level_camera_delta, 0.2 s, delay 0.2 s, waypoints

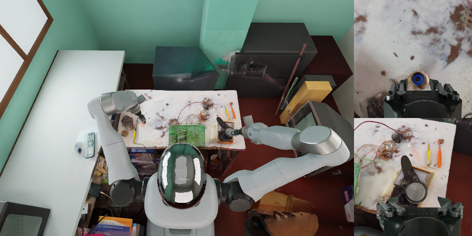R 362 1159 564, -11 88 46, 97 0 24, 91. L -257 1242 695, 11 99 9, 63 0 -77, 49. Camera 1298, -1 87 50, 100 1 0

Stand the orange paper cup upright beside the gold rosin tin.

R500500500500500500501 L460448458500507500489
